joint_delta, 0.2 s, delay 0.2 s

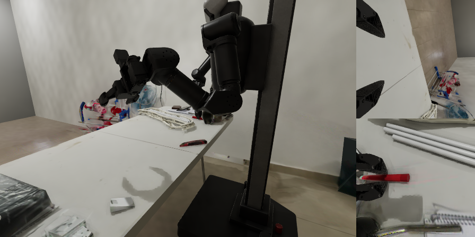R joints 85 -126 -41 -93 -147 34 -33, 302 -328 15, -17 2 -99, -12 -99 0, 16. L joints 11 16 46 -132 -18 55 -81, 380 455 255, 77 -29 -57, -37 -93 -3, 92. Camera -223 1008 421, 45 -85 -28, -88 -47 0

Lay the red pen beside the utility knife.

R488507500493491513488484
